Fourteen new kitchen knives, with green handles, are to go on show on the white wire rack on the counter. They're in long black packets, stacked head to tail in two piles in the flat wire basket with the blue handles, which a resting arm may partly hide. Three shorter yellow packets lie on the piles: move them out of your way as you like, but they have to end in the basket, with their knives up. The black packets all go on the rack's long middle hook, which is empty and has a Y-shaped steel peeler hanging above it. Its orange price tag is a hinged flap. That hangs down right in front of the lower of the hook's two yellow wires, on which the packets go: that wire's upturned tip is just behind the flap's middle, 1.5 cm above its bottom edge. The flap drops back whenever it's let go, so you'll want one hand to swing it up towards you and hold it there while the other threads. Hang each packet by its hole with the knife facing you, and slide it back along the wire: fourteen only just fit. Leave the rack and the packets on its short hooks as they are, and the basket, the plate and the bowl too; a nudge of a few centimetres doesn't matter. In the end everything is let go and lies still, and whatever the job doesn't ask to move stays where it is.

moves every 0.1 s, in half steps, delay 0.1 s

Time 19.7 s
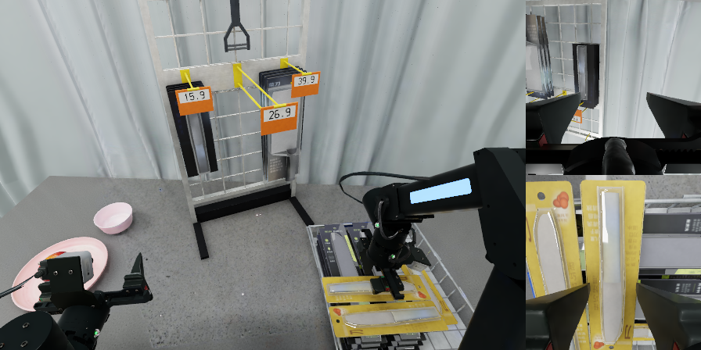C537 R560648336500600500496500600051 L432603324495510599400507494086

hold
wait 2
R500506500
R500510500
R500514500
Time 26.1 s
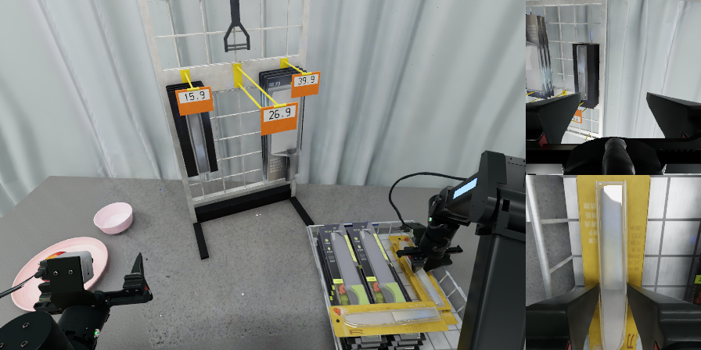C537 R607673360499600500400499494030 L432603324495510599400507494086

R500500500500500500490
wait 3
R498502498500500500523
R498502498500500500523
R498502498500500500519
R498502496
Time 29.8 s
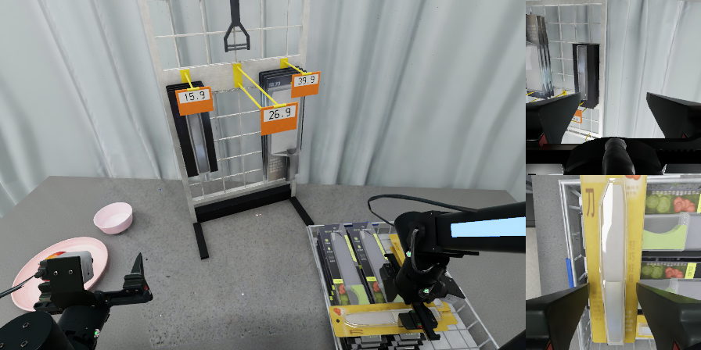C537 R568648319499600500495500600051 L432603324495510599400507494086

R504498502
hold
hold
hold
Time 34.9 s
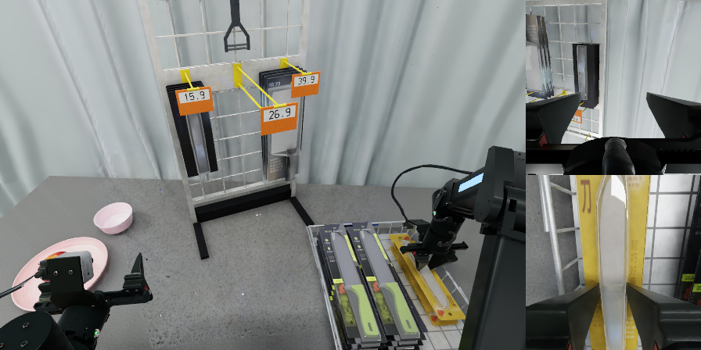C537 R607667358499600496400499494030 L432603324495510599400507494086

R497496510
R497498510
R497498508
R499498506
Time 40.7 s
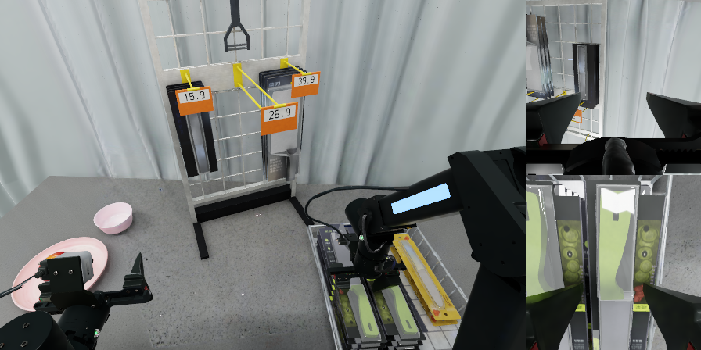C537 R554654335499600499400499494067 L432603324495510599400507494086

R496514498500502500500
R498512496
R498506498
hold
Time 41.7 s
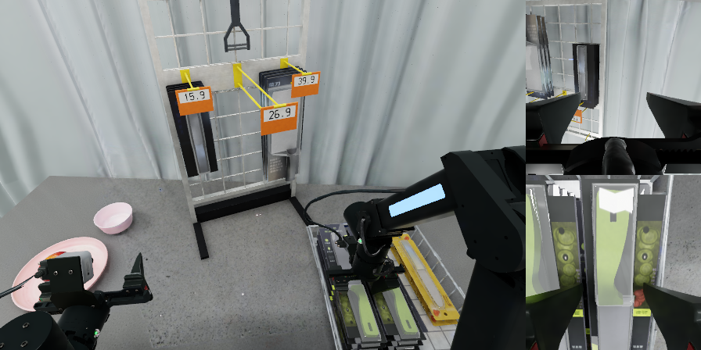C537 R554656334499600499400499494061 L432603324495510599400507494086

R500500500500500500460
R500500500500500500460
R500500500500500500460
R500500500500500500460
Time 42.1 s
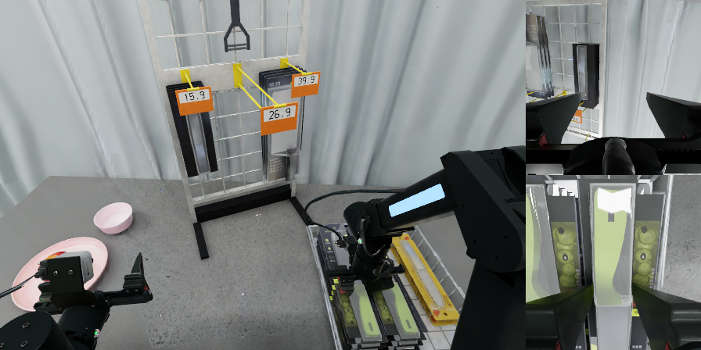C537 R554656334499600499400499494042 L432603324495510599400507494086

hold
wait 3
R500474500 L511486507501512512460
R500448500 L523474516502522524460
R486412517524498506490 L545446530508542547460
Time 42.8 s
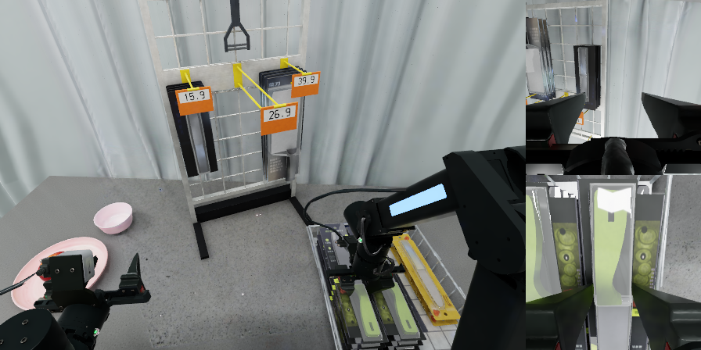C537 R554654334499600499400499494042 L433602325498512599400504497063

R475394534547498512490 L559428538514556562460
R461406549568496520490 L567418540524562568460
R453426556580496525490 L569420538530564569475
R450436562582494528490 L569422538536562568495
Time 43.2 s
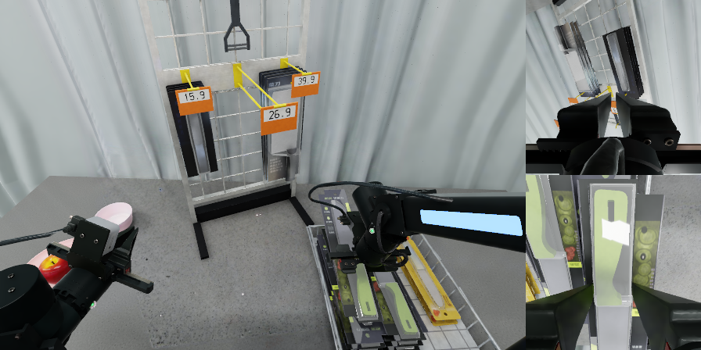C537 R549637340492595529401494492042 L443590333527509596409469529003

R449432570584494528490 L567424536542562566500
R452432566580492527490 L565426536548560563500
R454432562576490525490 L565430534551558561500
R456432560568490520490 L565432534555558555500
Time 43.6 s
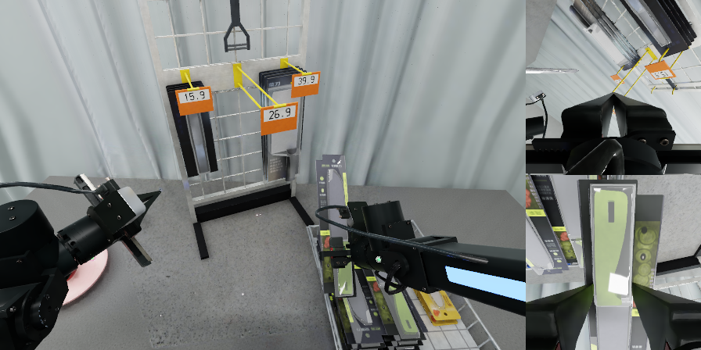C537 R542629349478570568403485483042 L455576341559504580445429544000

R457432558565488518490 L563434532558558549500
R452438560561486512490 L567438534562556544500
R446440563562486504490 L569436536565556540500
R442446567555486493490 L583448556554546529500
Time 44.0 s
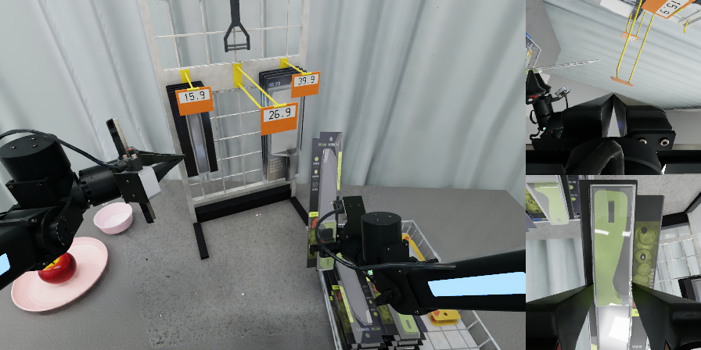C537 R534623358468542585405485472042 L467561349584500555484404524000

R444452567550490484490 L596460571542536522500
R466458547533494489490 L586484570521518512500
R488468521520498496490 L571498563506504505500
R499478508510500499490 L537506538
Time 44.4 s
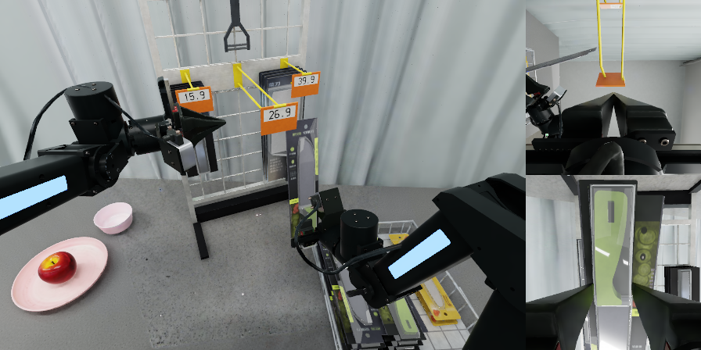C537 R525619367464526590407498463042 L484553361594499535499400500000

R499482506508500501490 L512510517
R500484504508500501490 L499508506
R500482504508500501490 L500508504
R500486504 L500508504
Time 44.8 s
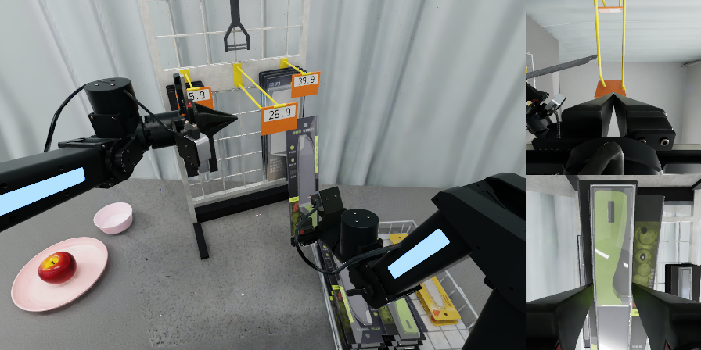C537 R525618368464524590407499464042 L487553364593499536499400500000

R500492502 L500508504
R500494502 L500508504
R500496502 L500506504
hold
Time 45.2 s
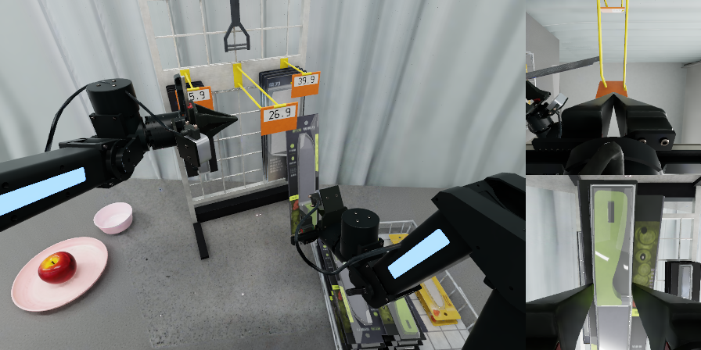C537 R525617368464523591407500463042 L487554364593500536499400502000

hold
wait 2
L516498505
L529496509
L539496512
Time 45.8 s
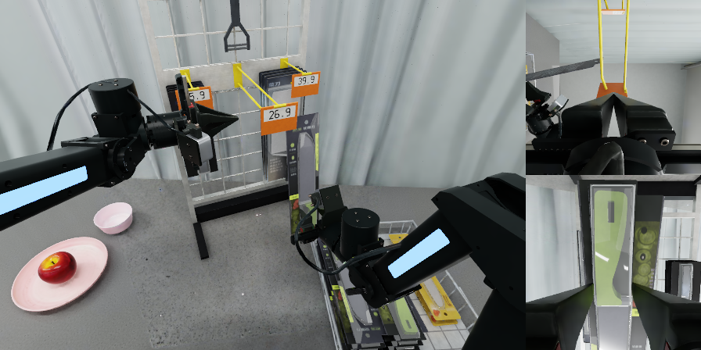C537 R525617368464522591407500464042 L489554365593500537499400502000

L541498514
L541500514
L541500514
L534500497
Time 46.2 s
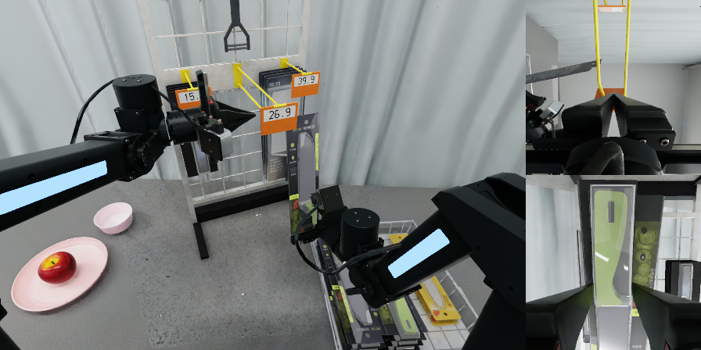C537 R525617368464522591407500464042 L496553367593500536500400502000

L530502481
L523500466
L518494459
L516490459
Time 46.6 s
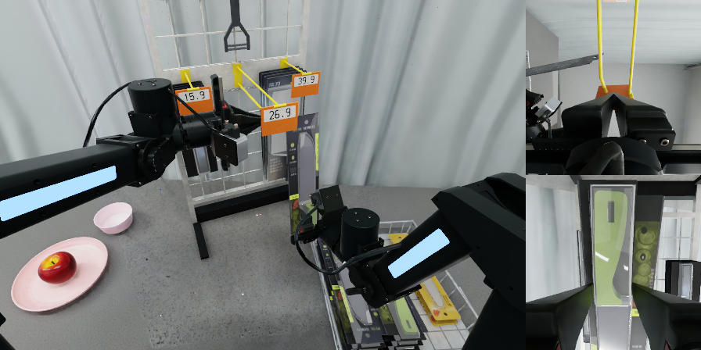C537 R525617368464522591407500464042 L502555364593501537500400504000

L516488459
L516484459
L514482459
L508488475
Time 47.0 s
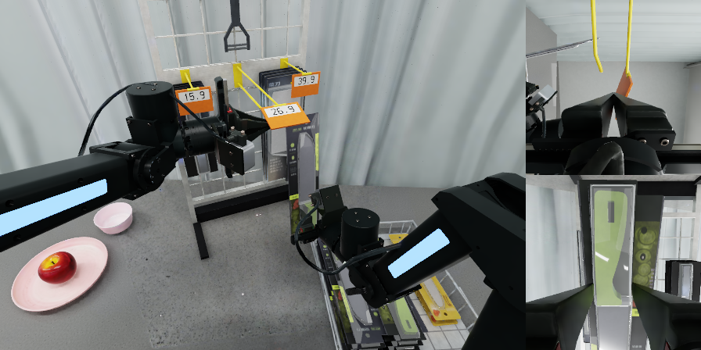C537 R525617368464522591407500464042 L505553356593501537500400503000

L503494490
hold
hold
hold
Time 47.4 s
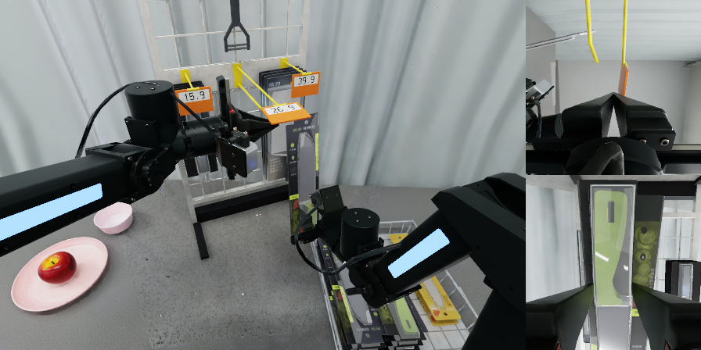C537 R525617368464522591407500464042 L505552354593501536500400502000

L502498498
L500498498
hold
hold
L500496498
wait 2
L500494498
L500490498
L500488500
L502492500
L502494500
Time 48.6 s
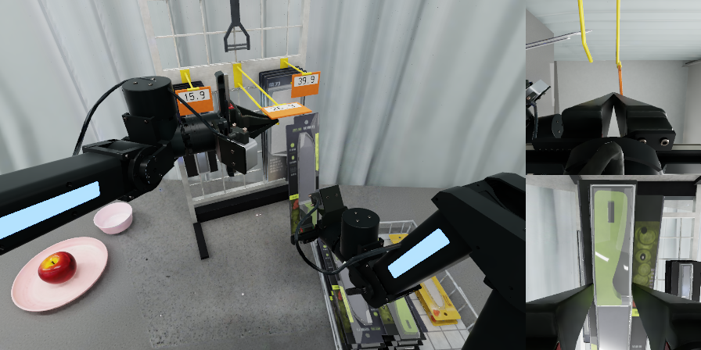C537 R525617368464522591407500464042 L505550354593500537499400501000

L500492500
L500492500
L500492500
L500492500
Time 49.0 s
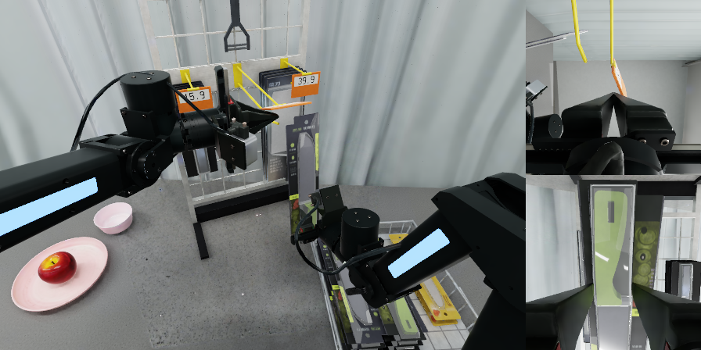C537 R525617368464522591407500464042 L505548354593500537499400502000

L500492500
L500488500
L500500500
L500500500500500500500
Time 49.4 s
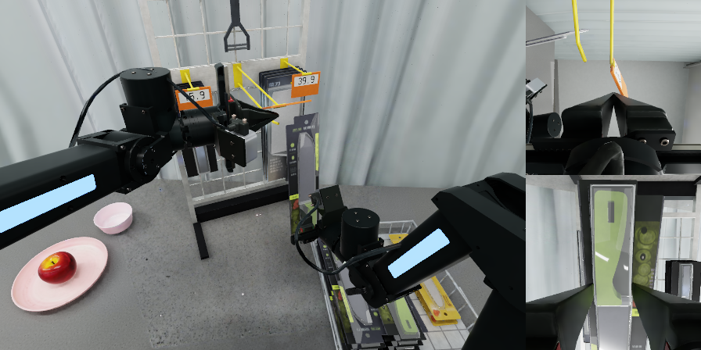C537 R525617368464522591407500464042 L505548354593501536500400504000

hold
hold
hold
R488496495
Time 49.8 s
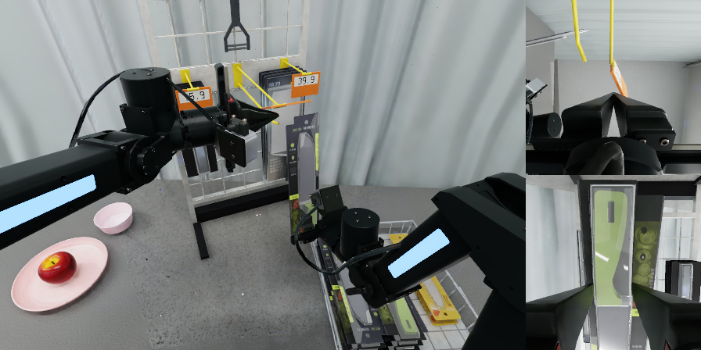C537 R525617368464522591407500464042 L505548354593501536500400504000

R479492490
R471488487
R473488487
R475492488
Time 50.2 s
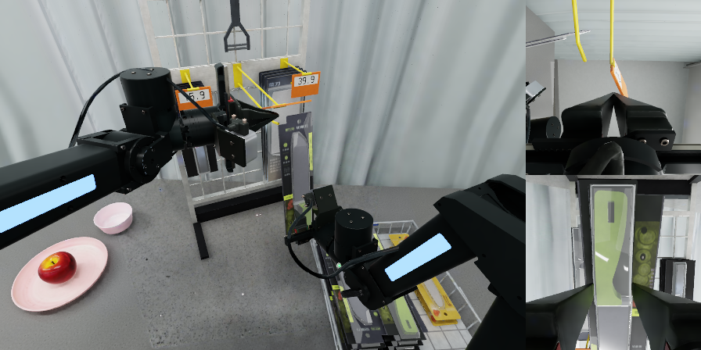C537 R521615367464522591407501463042 L505548354593501536500400504000

R475492486500500502490
R485494491
R494496497
hold
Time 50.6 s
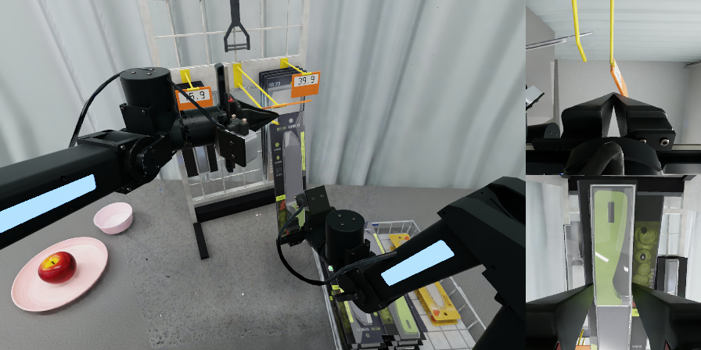C537 R517614365463521591407501462042 L505548354593502536500400504000

hold
hold
R496500498
R492500495
R490500495
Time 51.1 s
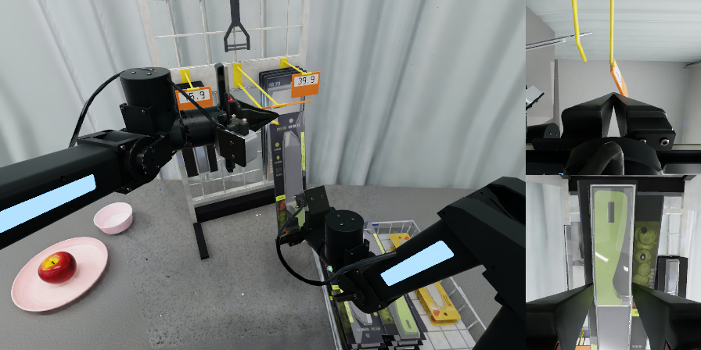C537 R517614365464521591407501463042 L505548354593502536500400504000

R490500497
R492500497
R490500497
R490502497
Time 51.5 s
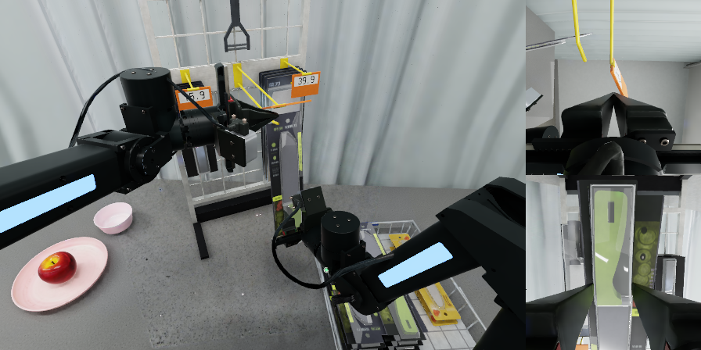C537 R515613364464521591407501463042 L505548354593502536500400504000

R490502497
R490504495
R488504495
R488502495
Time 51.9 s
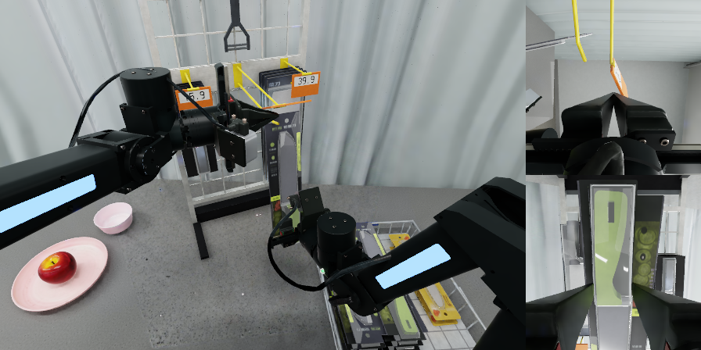C537 R514613364465521591407500464042 L505548354593502536500400504000

R486502495
R484502495
R483502492
R500500500500500500490
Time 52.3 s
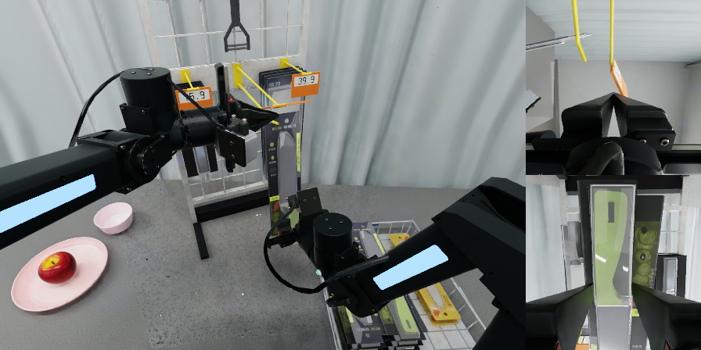C537 R513613363467521592406499466042 L505548354593502536500400504000

hold
hold
hold
hold
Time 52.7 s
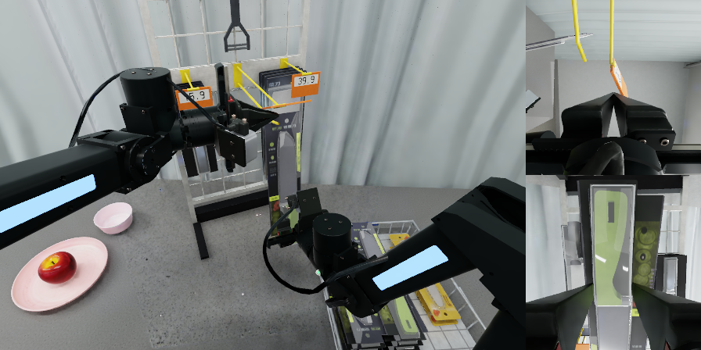C537 R513613363467521592406499466042 L505548354593502536500400504000

R509496485
R523494470
R526494456
R523498450
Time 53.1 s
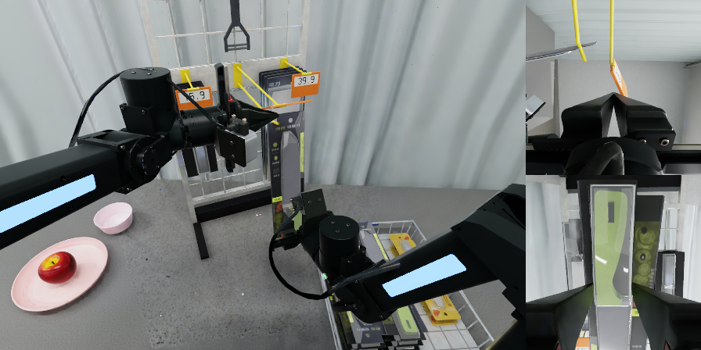C537 R515611360466520592406499465042 L505548354593502536500400504000

R500498452
R486498459
R471498469
R464498477
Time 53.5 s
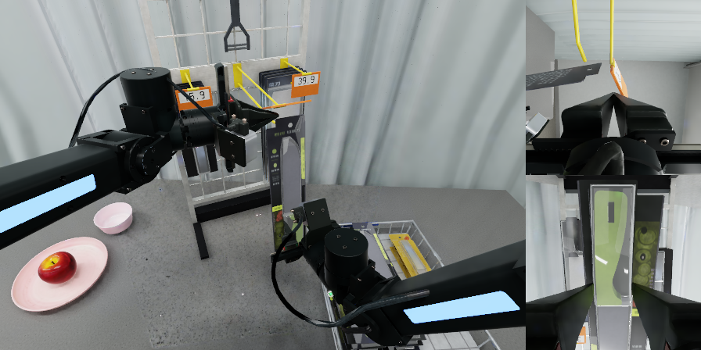C537 R514610351464520591407500463042 L505548354593502536500400504000

R479500488498506500490
R496500498500506502490
R506502503
hold
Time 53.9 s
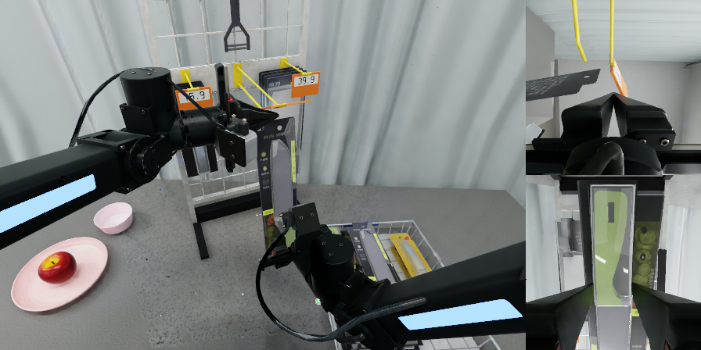C537 R510610349465520592407500464042 L505548354593502536500400504000

hold
hold
hold
hold
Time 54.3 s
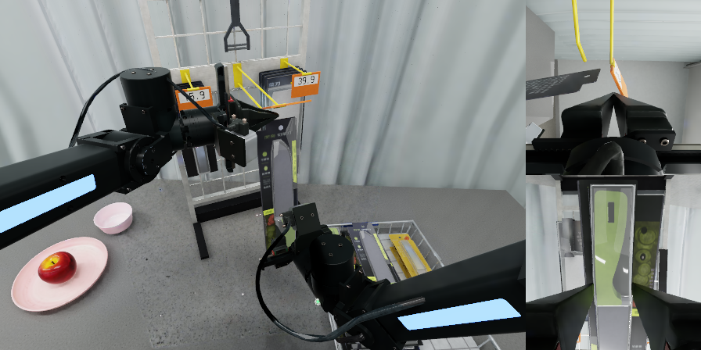C537 R510610349466520592406500465042 L505548354593502536500400504000

hold
hold
R499502508
R499502516
R496500520
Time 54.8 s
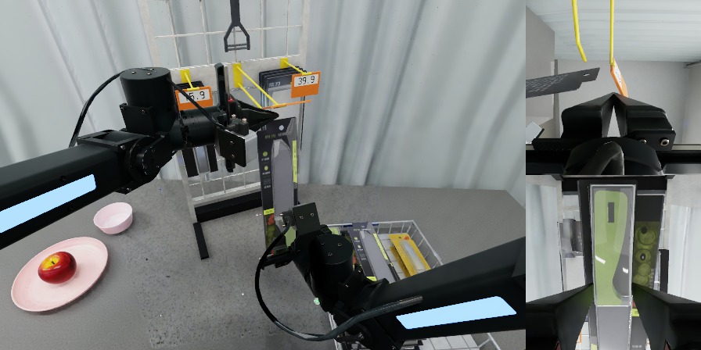C537 R510610350467520592406500466042 L505548354593502536500400504000

R492498519
R492500519
R492502519
R490504519
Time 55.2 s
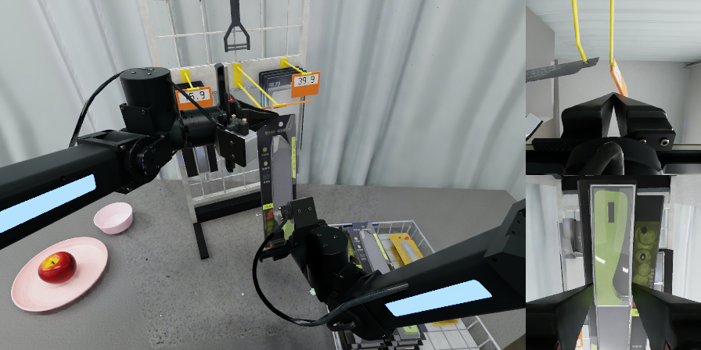C537 R509610354467520592406499467042 L505548354593502536500400504000

R490506519
R490506519
R490504519
R490502519
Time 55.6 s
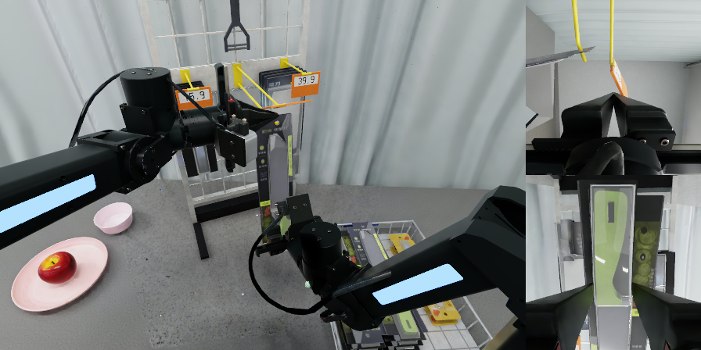C537 R508611358467520592406499467042 L505548354593502536500400504000

R490500519
R493500511
R498502504
hold
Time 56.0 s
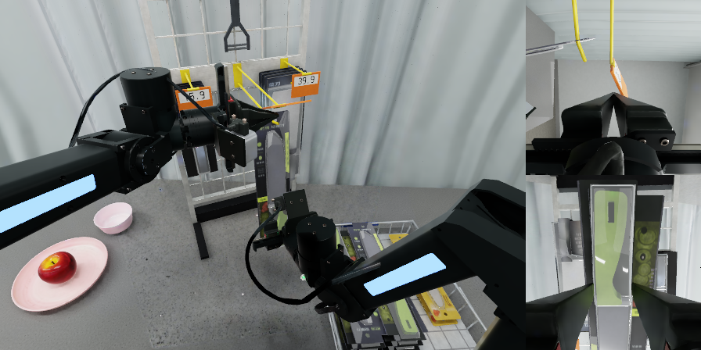C537 R507611360467520592406499467042 L505548354593502536500400504000

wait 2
R491502515
R483502533
R474500562502498500490
R468504583
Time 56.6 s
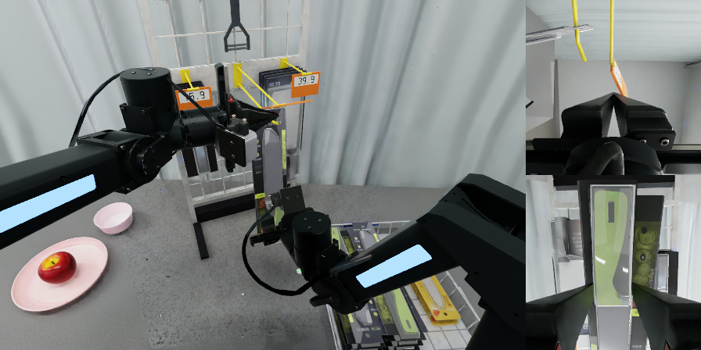C537 R504611365467519592406498466042 L505548354593502536500400504000

R463504593504498500490
R462502591
R469504572
R477504556500500498490
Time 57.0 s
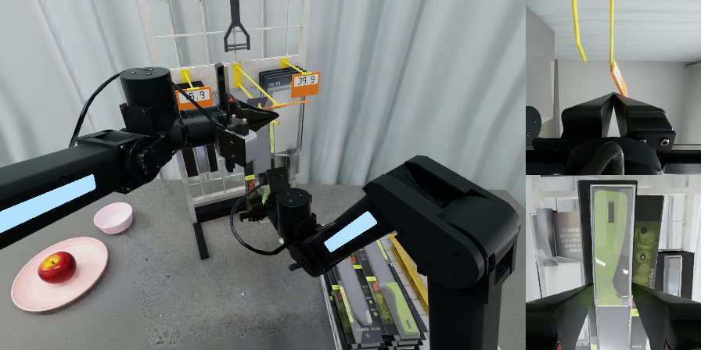C537 R498611382466517593406498466042 L505548354593502536500400504000

R487506527
R495506510
R498504502
R500504500
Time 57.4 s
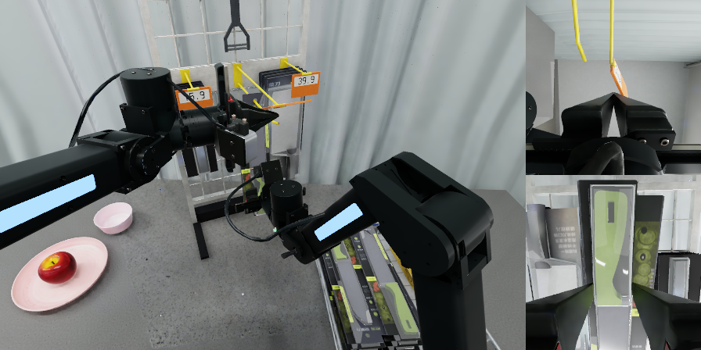C537 R496612387467516593406499466042 L505548354593502536500400504000

R500504500
R500506500
R500504500
hold
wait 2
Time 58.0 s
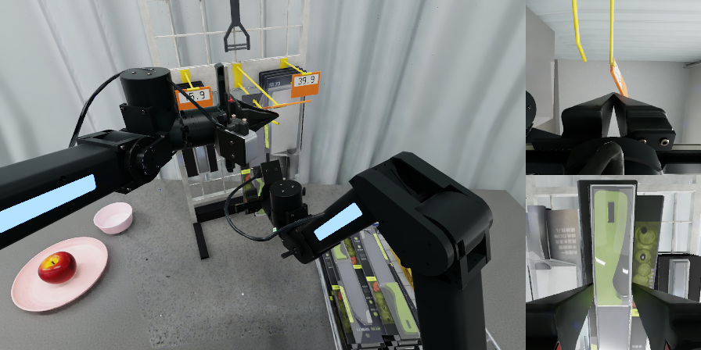C537 R496612388467517593406499466042 L505548354593502536500400504000

hold
R495498516502498500490
R487498531
R479498556504500502490
R471500574
R468504581504500502490
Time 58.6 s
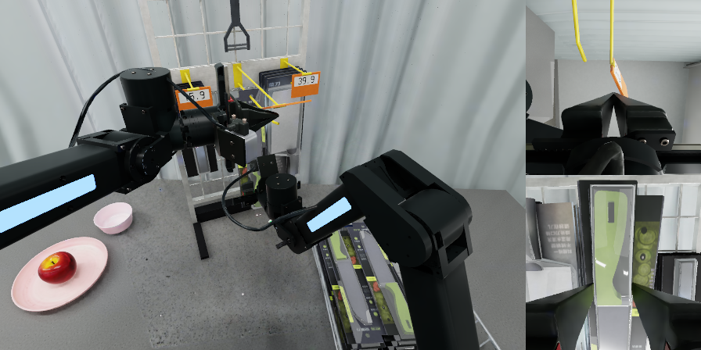C537 R493612396466515593406499466042 L505548354593502536500400504000

R468504583
R468502583504500500490
R468502583504500500490
R474506566
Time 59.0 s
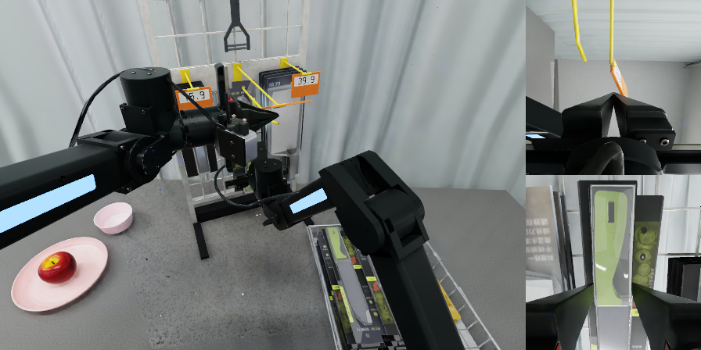C537 R486612412466512593406498466042 L505548354593502536500400504000

R480510548502498500490
R488508525
R495506508
hold
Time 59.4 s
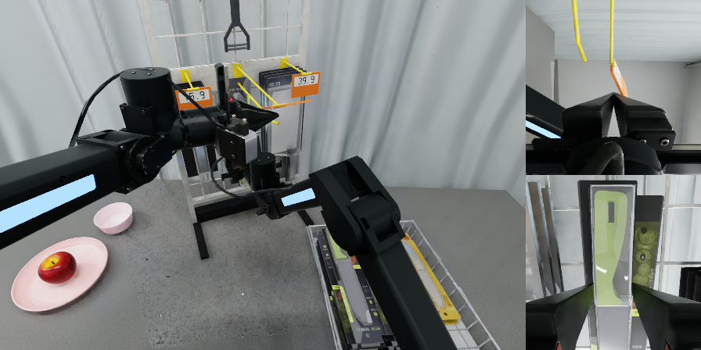C537 R483613420466510593406499465042 L505548354593502536500400504000

hold
hold
R498500500500500500526
R498500500500500500526
R498500500500500500522
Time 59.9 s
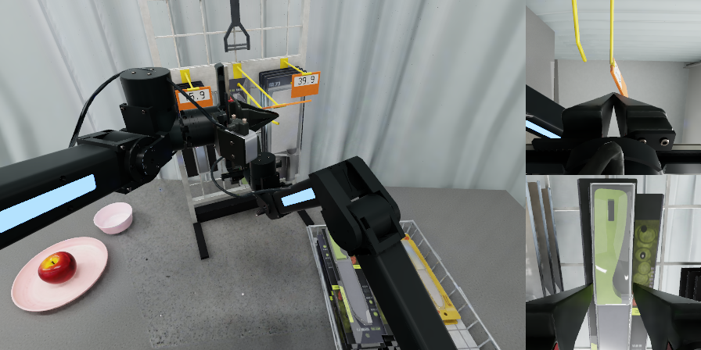C537 R483613421465510593406499465053 L505548354593502536500400504000

R500508500498500500505
R500508500
R500508498
R500506500
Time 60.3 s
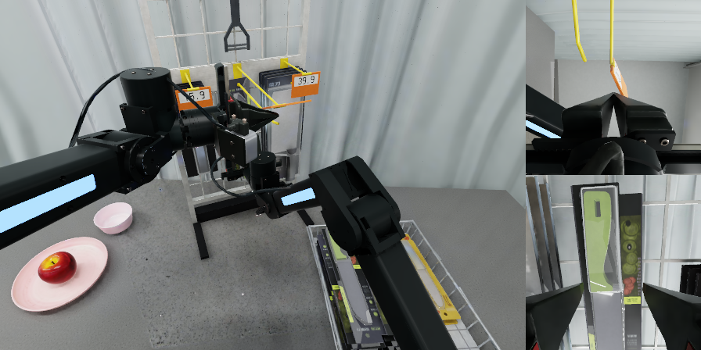C537 R483612421465509593406498465066 L505548354593502536500400504000

R508506479
R516504459
R529494422
R540480397
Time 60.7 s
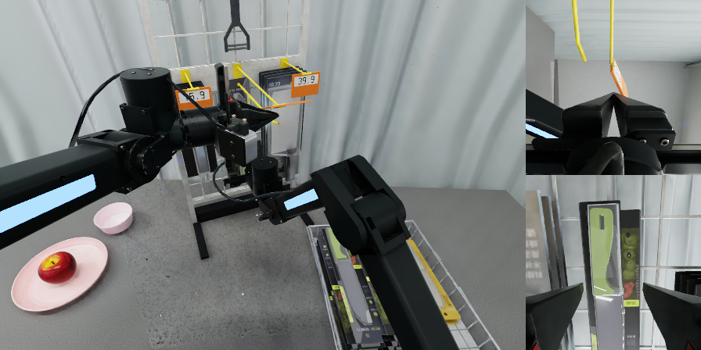C537 R486615415465513593406499465067 L505548354593502536500400504000

R549478380504504500500
R556480375
R577494383491508491500
R594508394478512480500
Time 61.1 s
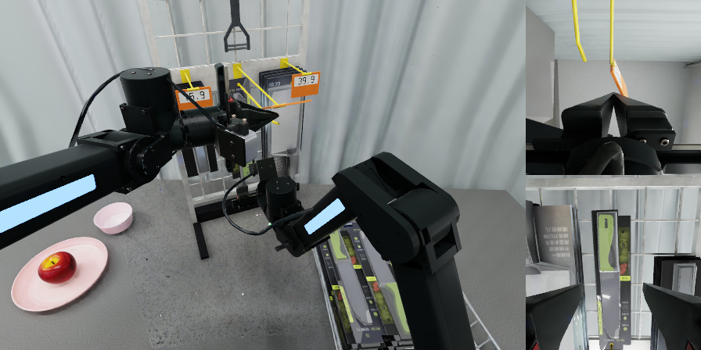C537 R495614391466514593406500465067 L505548354593502536500400504000

R611528412461518470500
R620548423449520465500
R625560425439520466500
R626562421437520468500
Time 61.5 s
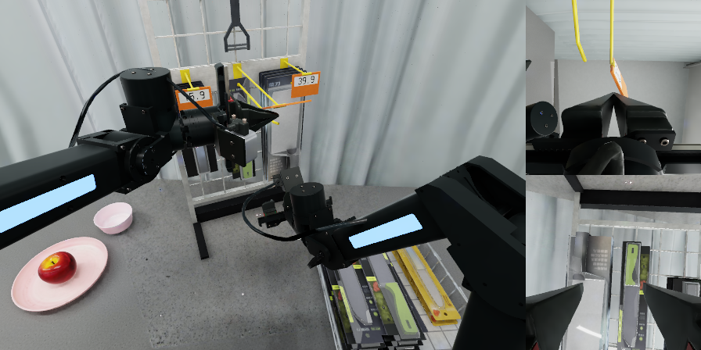C537 R514617375479541589404509473067 L505548354593502536500400504000

R628562417432518474500
R628564413430518479500
R627558411427518487500
R623552411428516491500
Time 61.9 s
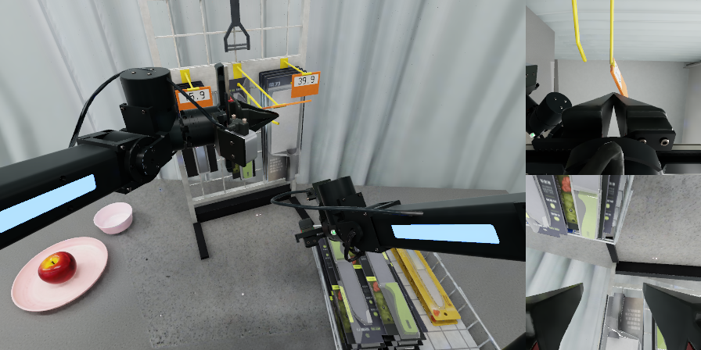C537 R539628361498576565403515480067 L505548354593502536500400504000

R621548411428516497500
R619548410429516504500
R613552410431516510500
R609556412432516514500
